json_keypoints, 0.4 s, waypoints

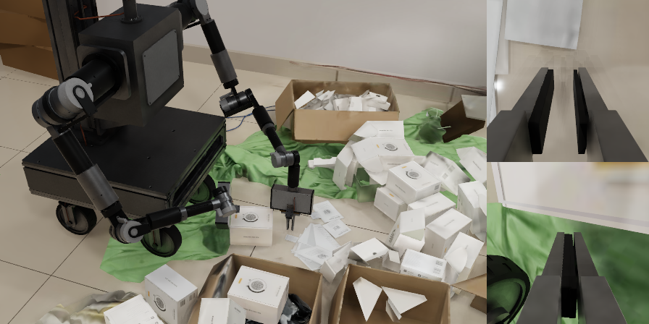R 276 53 70, -16 57 -81, 23 -77 -59, 0. L 511 111 29, 3 -12 -99, -100 -8 -2, 11. Camera 874 -1413 1387, -28 78 -56, 94 34 0
{"right": {"points": [295.0, -15.5, 167.1, 273.4, 60.3, 76.1, 277.9, 44.8, 64.3]}, "left": {"points": [507.7, 125.6, 148.1, 495.6, 110.1, 28.7, 526.4, 112.5, 29.2]}}

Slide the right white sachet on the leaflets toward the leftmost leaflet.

{"right": {"points": [294.9, -15.5, 167.2, 273.4, 60.3, 76.2, 278.0, 44.9, 64.4]}, "left": {"points": [522.4, 101.3, 137.1, 499.1, 68.1, 23.1, 530.4, 63.1, 22.5]}}
